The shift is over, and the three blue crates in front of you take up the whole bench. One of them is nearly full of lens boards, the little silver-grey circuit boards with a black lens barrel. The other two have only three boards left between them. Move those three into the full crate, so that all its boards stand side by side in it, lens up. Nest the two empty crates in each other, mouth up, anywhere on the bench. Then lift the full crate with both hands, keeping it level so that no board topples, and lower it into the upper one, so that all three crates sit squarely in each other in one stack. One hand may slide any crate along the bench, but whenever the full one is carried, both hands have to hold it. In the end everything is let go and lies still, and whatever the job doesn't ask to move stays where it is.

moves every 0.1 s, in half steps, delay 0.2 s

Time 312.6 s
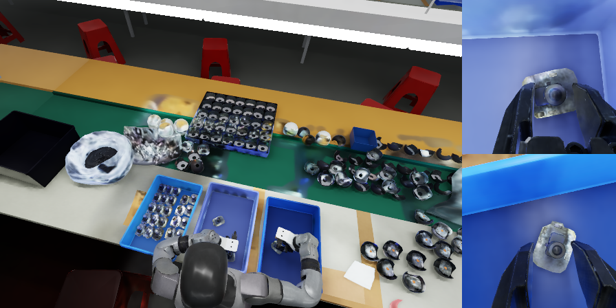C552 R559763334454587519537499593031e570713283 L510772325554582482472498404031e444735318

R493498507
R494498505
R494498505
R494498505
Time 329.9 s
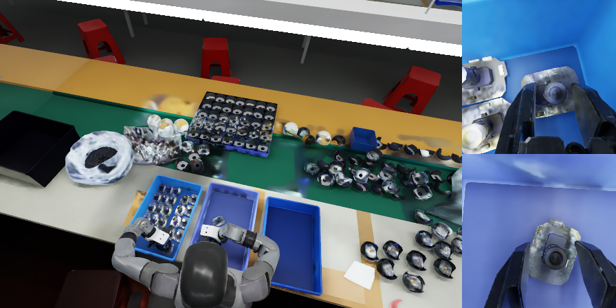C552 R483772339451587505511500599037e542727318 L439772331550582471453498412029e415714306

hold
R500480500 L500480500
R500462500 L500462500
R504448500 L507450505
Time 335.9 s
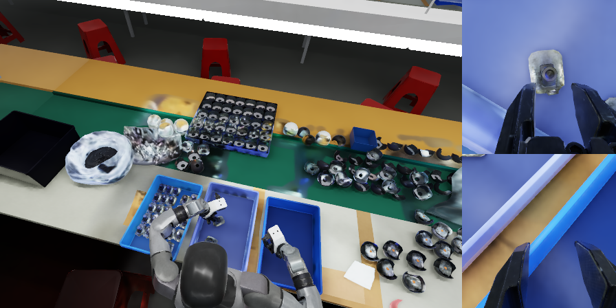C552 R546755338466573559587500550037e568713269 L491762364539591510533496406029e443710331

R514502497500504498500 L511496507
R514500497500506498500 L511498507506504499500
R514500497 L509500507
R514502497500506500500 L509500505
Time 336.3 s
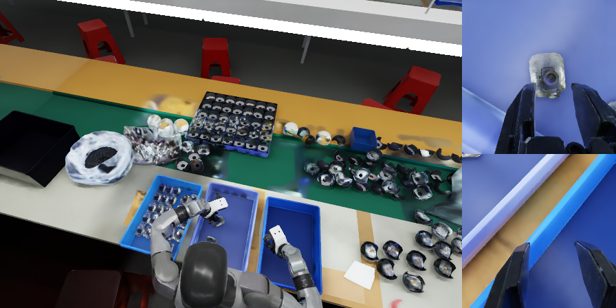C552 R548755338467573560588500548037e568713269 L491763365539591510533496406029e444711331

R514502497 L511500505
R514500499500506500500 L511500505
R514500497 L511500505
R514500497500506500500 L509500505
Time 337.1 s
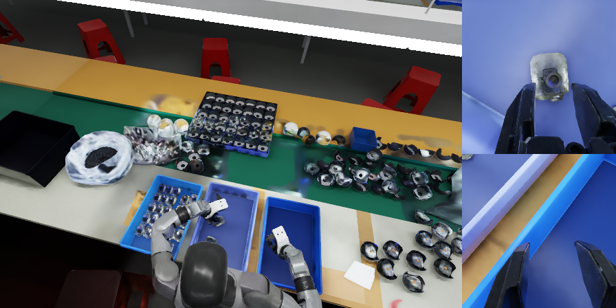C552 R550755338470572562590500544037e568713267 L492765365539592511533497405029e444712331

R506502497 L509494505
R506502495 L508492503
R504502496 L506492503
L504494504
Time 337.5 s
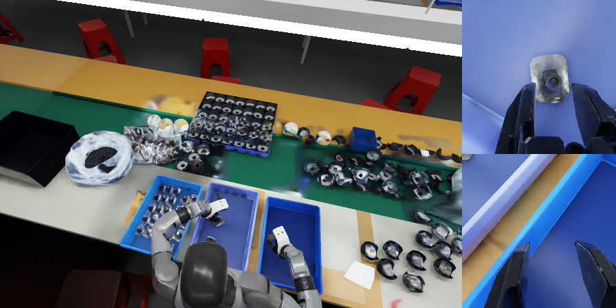C552 R551755338470572562590500544037e568713267 L492766365539591511532498405029e445712331

L504494504
L504496502
L502496502
hold
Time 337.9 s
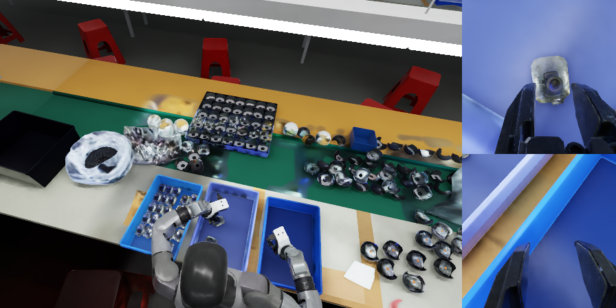C552 R551755338470572562590500543037e568713267 L493765365539591512532498405029e445712331

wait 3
L500504500
L502506500
L502508498
L502508498
L500512498
L502514498
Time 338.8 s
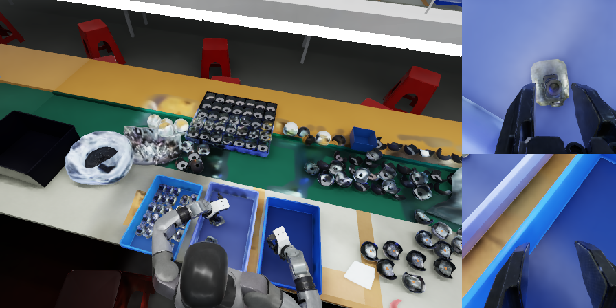C552 R551755338470572562590500543037e568713267 L493765366540591512531499405029e445712331

L500516496
L500516496
L498516496
L500516496
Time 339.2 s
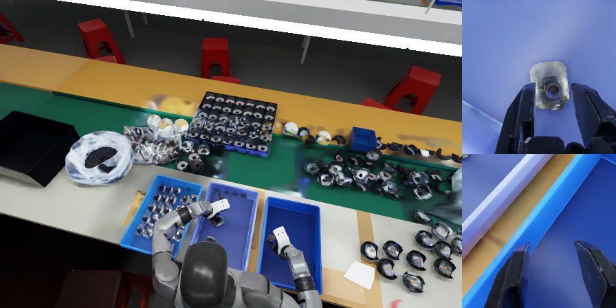C552 R551755338470572562590500543037e568713267 L494766366540591512531499405029e446713331

L498514496
L498514496
L498514498
L498516498
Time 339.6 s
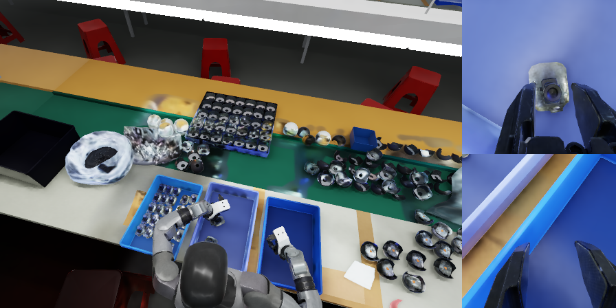C552 R551755338470572562590500543037e568713267 L494767365540591512531499405029e446713331

L498516496
L496518496
L498518496
L498514496
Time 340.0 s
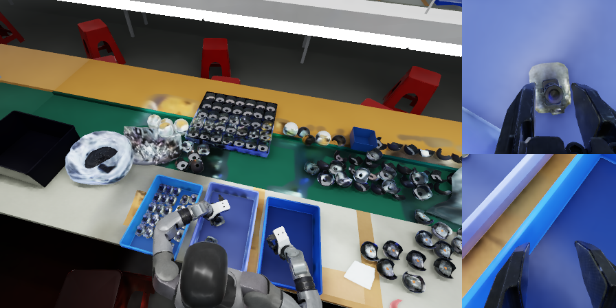C552 R551755338470572562590500543037e568713267 L494768366540591512532499405030e446714331

L498514496
L496516496
L496518496
L497518494
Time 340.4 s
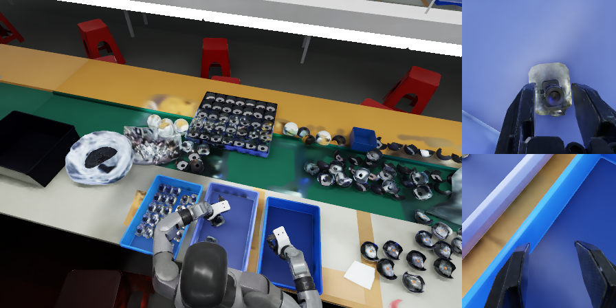C552 R551755338470572562590500543037e568713267 L494770366540591512532499405030e447715331

L498516496
L498516496
L496514496
L497512494
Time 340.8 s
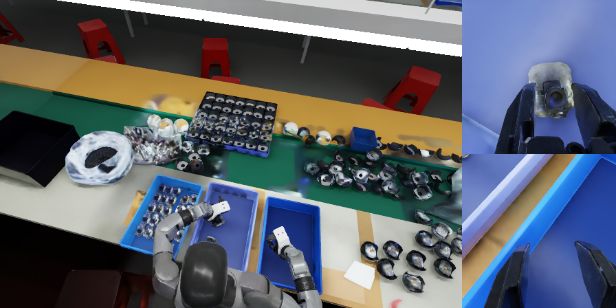C552 R551755338470572562590500543037e568713267 L494771366540591513532499405030e447716331

L497510494
L495510494
L497510494
L497508494
L498506496
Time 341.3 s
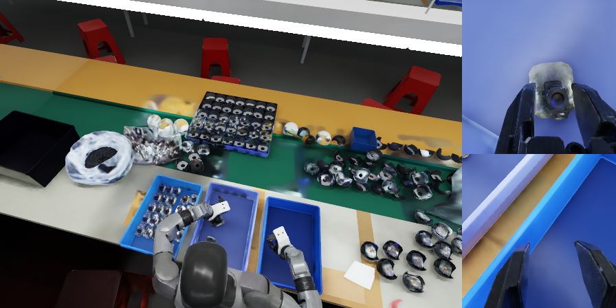C552 R551755338470572562590500543037e568713267 L494772366540591513532499405030e447716331

L498504498
hold
hold
hold
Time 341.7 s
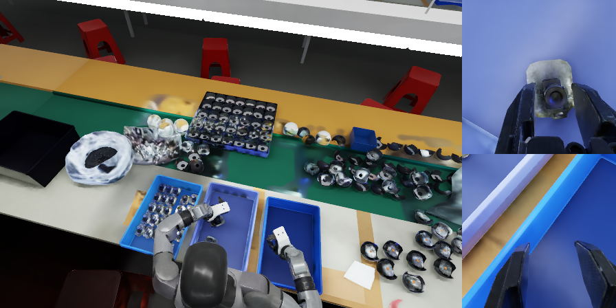C552 R551755338470572562590500543037e568713267 L494773365539591512532499405030e447716330

hold
L500500500500498500471
L500500500500500500471
L500500500500500500484
L500500498500500500486
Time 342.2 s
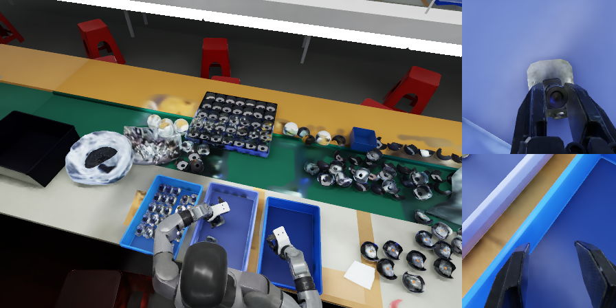C552 R551755338470572562590500543037e568713267 L494773365539591512532499405016e447716330

L500500500500500500486
L500500498500500500486
hold
hold
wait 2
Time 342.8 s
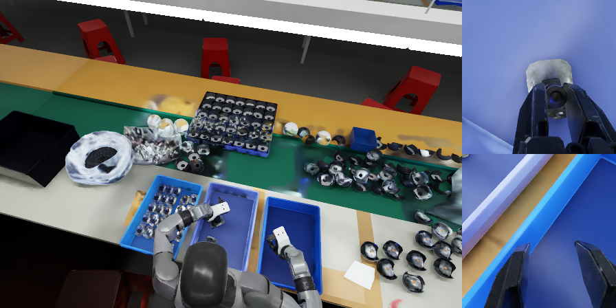C552 R551755338470572562590500543037e568713267 L494773365539591512532499405015e447716330

R502500502 L500488500
R506500501500504500500 L500476500
R508500501 L502464502
R508498501 L504468504
R510500501500504500500 L502468502
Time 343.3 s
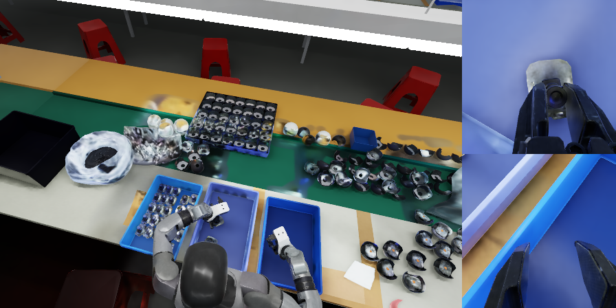C552 R551755338471572562590499543037e568713267 L493771365538592511532498405015e446716330

R510500501 L500466502
R510500499500506500500 L500458504502504498490
R510500499500506502500 L500458502
R506500499 L502470500
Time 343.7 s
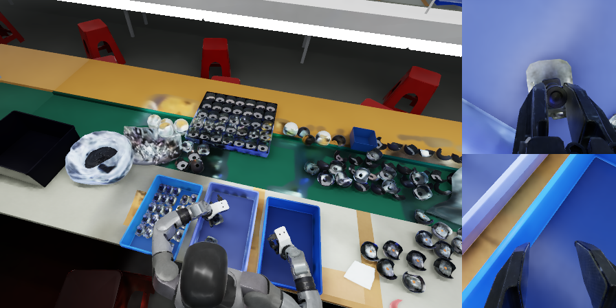C552 R553755338472572563591499542037e568713267 L493766365538592512532499405015e445713331

R508500501502504502500 L498472498500506498490
R510500501502506500500 L492470497500508498490
R512500501502506500500 L486464499502510500490
R510500501 L490472497502510500490
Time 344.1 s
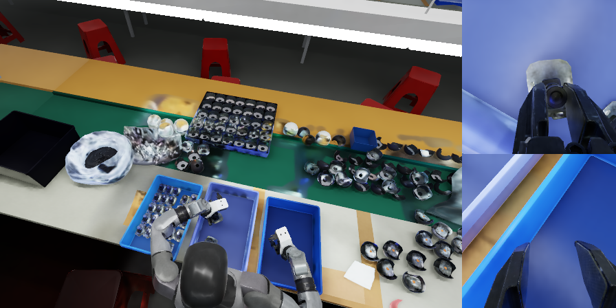C552 R554755338473572564592499540037e567713266 L492762365539591510530498405015e444710331

R514500499500506502500 L487476495502512500490
R516500501502508502500 L482478496502512498490
R518500500502510502500 L478476496504514500490
R514500501502508502500 L486480497504512500490
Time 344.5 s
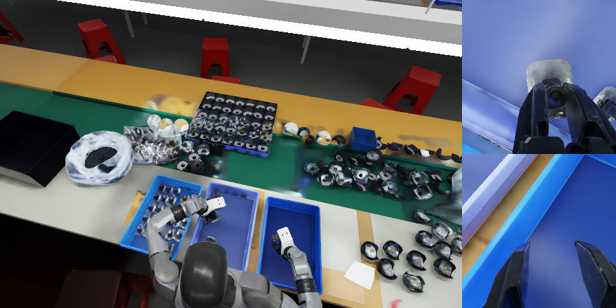C552 R556755338475572565593499537037e567713266 L488758364540591508525497403015e440707331

R518500500502508500500 L486482495504514500490
R518500500502508500500 L480484496502514498490
R522500500502510500500 L474484496502514498490
R520500500502510502500 L478486496502514500490
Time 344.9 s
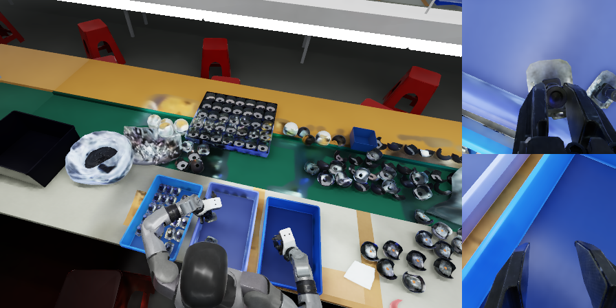C552 R558755338477571567594500533037e567714265 L485755362540591505518497402015e436704329

R522500500502510502500 L477488494504514500490
R522498500502510502500 L473490494504516500490
R522498500502510500500 L471492495504516498490
R522500500504512500500 L471494493502516500490
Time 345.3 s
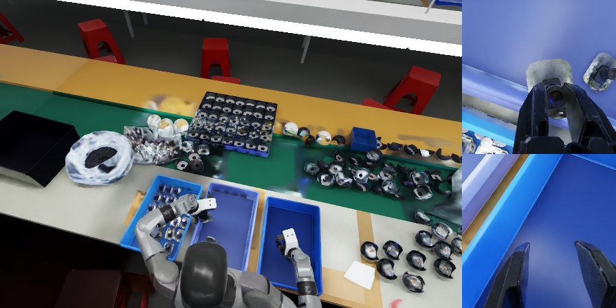C552 R561755338480570568596500528037e566714264 L479754361541591502511497401015e432703327

R524500500504512500500 L471496491502516500490
R524500500502512502500 L471498491502516500490e480506484
R524498500502510500500 L471498491500516500490e480508484
R524500500502510500500 L471494495502514498490
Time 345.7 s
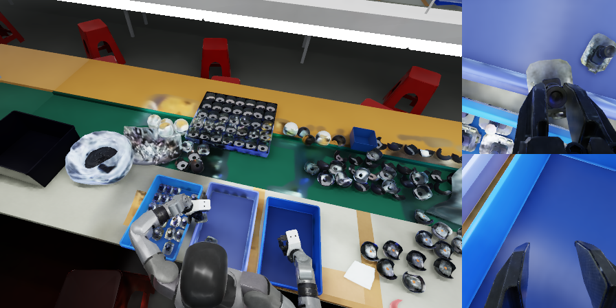C552 R564755338484569570597500523037e566715263 L474753359541591499503498400015e428701324

R522500500502510500500 L476490498504512498490
R522500500502510502500 L474494496504512498490
R522500500504510502500 L473496494502514498490
R522498500504512500500 L467496493502514500490
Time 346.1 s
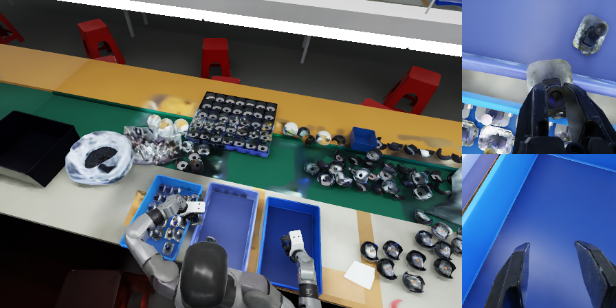C552 R568755338487569572598499518037e565715263 L469753357541591495495497400015e425702321

R522498500504512500500 L467498491502514500490
R522498500502510500500 L469498493502512500490
R522500498502510500500 L471500491500512500490
R522500498502510500500 L469500491500512500490
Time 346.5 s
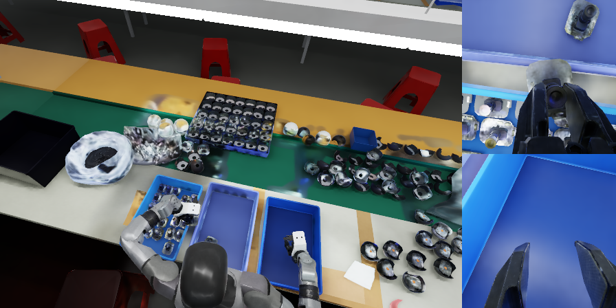C552 R571755338491567574599499512037e565716262 L464753355541591493486498401015e422702318

R522498500504510500500 L467500489500514500490
R524500500502510500500 L465498489502514500490
R522498500502510502500 L469498491502512500490
R522498500502510500500 L469500491500510500490
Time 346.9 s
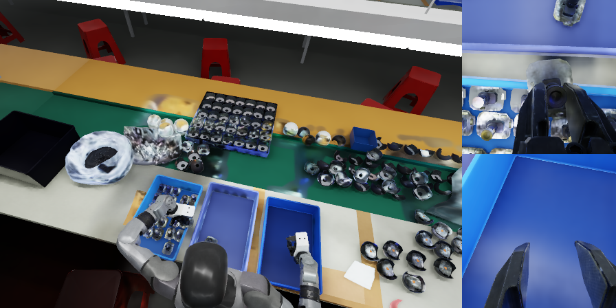C552 R574755337495566575600499507037e565716262 L459753353541591489478498402015e420702316

R522498500504510500500 L469500489500510500490
R524500500504510500500 L465500487500510500490
R524498500504512500500 L465498487500510500490
R522498500502510500500 L469500489500510500490
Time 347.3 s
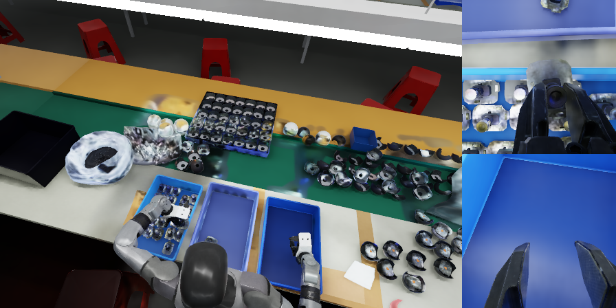C552 R577755337499566575600499502037e564717262 L454753351540591487472498404015e418701314

R520498500502510500500 L469500489500506500490
R522500500502508500500 L469500487500504500490
R524498500502508500500 L467498487500504500490
R524498500502510500500 L467498487
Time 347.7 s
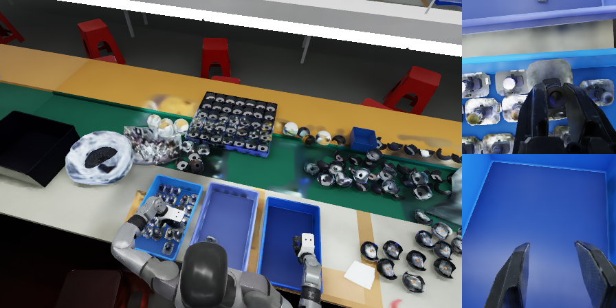C552 R581755337503565576600499497037e564718262 L449753348539591484466498406015e417701312

R520498500502508502500e496512502 L469498487
R520498500502508500500e496512504 L469500487
R522502496502508500500 L471500487
R524500496502506498500 L468498485
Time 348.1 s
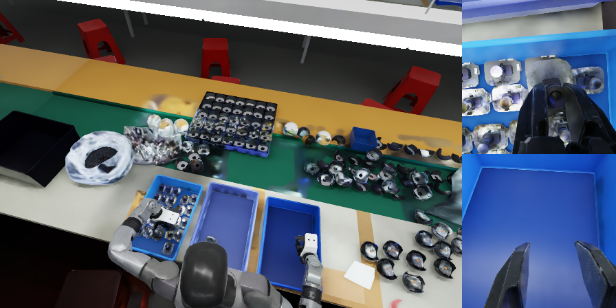C552 R584755337506563577600500492037e564718263 L444753346538591483464498407015e416700309

R524500498502506500500 L468498485
R522498500502506498500 L471498487
R520498502 L471500487
R520498502502504498500 L468502483
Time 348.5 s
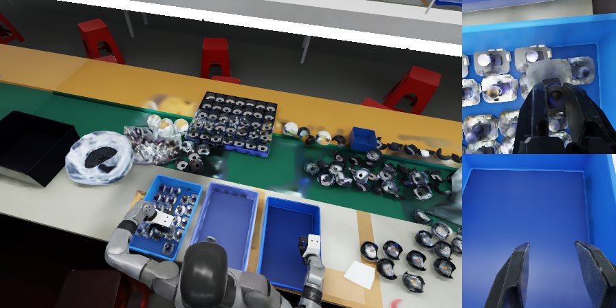C552 R588755337509563577599500488037e564720263 L439753343538591484464498407015e414699306

R522498500502506500500 L466504483
R522498498 L466504483
R518498498 L475502488
R518498500502504498500 L475504486
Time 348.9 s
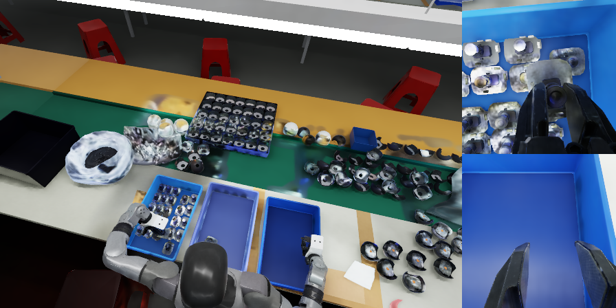C552 R591755337511562577599500485037e564720264 L434753341538591483464498407015e413699304

R520498502 L472506484
R522498502 L466508483
R520500498500504498500 L471508487
R518500498 L471510487
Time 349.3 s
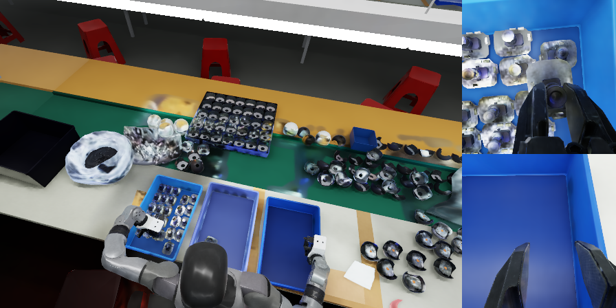C552 R594755337513562578599500483037e564720265 L430754338539591483464498407015e413699303

R518500500 L470514485
R520500500 L468516485
R516502499 L475514488
R514502499500502500500 L479516492
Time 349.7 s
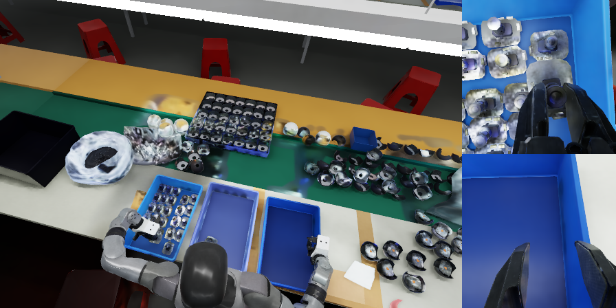C552 R597755337515561578598500482037e565720266 L426756336539591483463498407015e413700302

R514502499 L481520492
R514500501 L481522492
R514502501 L483518492
R512502501 L485518493
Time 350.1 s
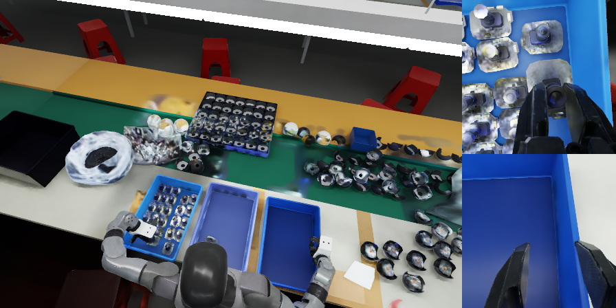C552 R599755337515561578598500481037e565720267 L423759334539590483463498407015e413702302

R510502499 L487518495
R510502499 L489520495
R510502501 L489518493
R508500501 L489516493e503502508
